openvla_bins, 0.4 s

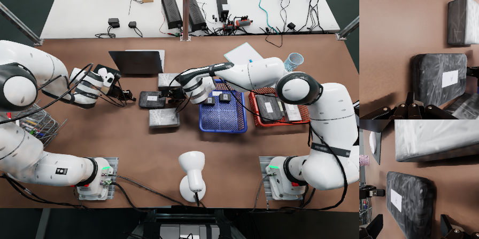R -104 -130 989, -81 19 56, 59 26 76, 89. L -297 -130 994, 67 26 70, 74 -22 -63, 0. Camera 933, -2 -32 -95

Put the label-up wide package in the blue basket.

128 128 128 128 128 128 254 153 128 128 128 129 129 0
